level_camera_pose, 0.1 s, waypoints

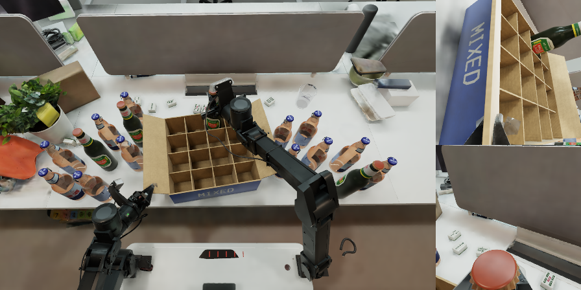R -19 620 551, -51 15 85, 86 1 51, 28. L -227 740 243, 40 37 84, 56 -82 10, 4. Camera 896, 0 87 48, 100 0 0
R495655388449515585586501551028 L443685311540537584556418510004

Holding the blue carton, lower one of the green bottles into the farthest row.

R495660388450516585586500551000 L443685311540538584556418511000
